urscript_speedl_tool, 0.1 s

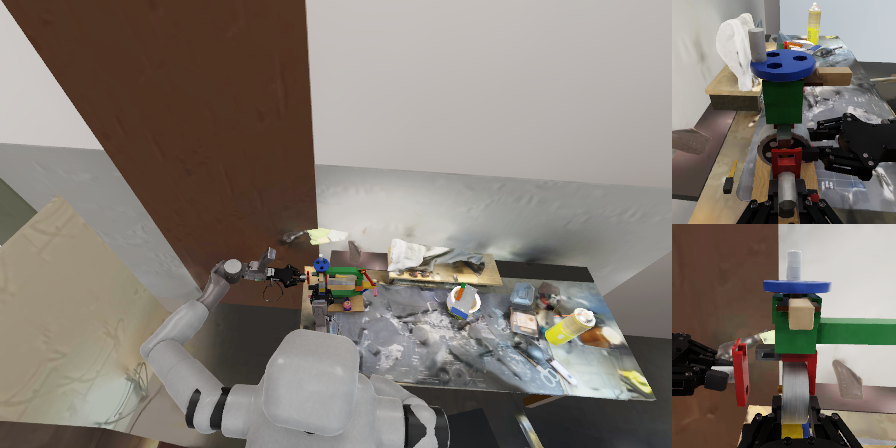R -32 1030 566, -2 1 100, 100 -1 2, 24. L -108 1012 595, 97 26 3, 3 1 -100, 15. Camera 1193, 2 76 65, 100 -2 0

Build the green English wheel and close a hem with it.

speedl(in_tool([0.000, 0.000, 0.000, 0.00, 0.00, 0.00]), a=5) # right
rq_move(218) # right
speedl(in_tool([-0.003, -0.007, 0.003, 0.00, 0.00, 0.00]), a=5) # left
rq_move(255) # left
